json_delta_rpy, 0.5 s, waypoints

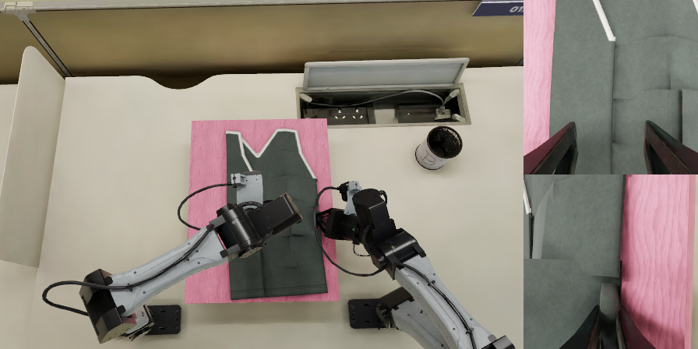R 223 -139 127, 39 59 -70, 2 -77 -64, 12. L 227 20 208, 47 -4 -88, 6 -100 8, 50. Camera 9 8 1126, 31 -1 -95, -3 -100 0

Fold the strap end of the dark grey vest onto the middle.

{"right": {"position": {"x": 1.4, "y": 0.4, "z": 2.6}, "rotation": {"roll": -1.0, "pitch": -0.4, "yaw": -0.3}, "grip": 0.00}, "left": {"position": {"x": -10.6, "y": 51.0, "z": -56.5}, "rotation": {"roll": -42.4, "pitch": -0.3, "yaw": -2.2}, "grip": 0.06}}
